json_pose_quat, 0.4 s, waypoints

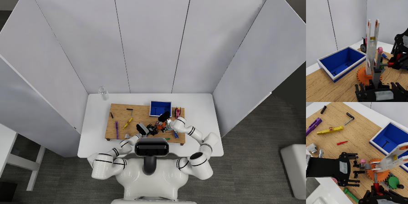R 340 -102 179, 25 22 -94, 66 -75 0, 14. L 359 -33 144, 59 -64 -50, -74 -68 0, 14. Camera -162 13 1510, 48 -2 -87, -1 -100 2
{"right": {"position": [0.340, -0.102, 0.179], "rotation": [0.062, -0.923, -0.345, -0.159], "gripper": 0.014}, "left": {"position": [0.359, -0.033, 0.144], "rotation": [0.201, 0.793, -0.348, 0.458], "gripper": 0.014}}

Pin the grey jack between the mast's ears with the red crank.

{"right": {"gripper": 0.000}, "left": {"position": [0.363, -0.037, 0.144], "rotation": [0.201, 0.794, -0.347, 0.457], "gripper": 0.000}}
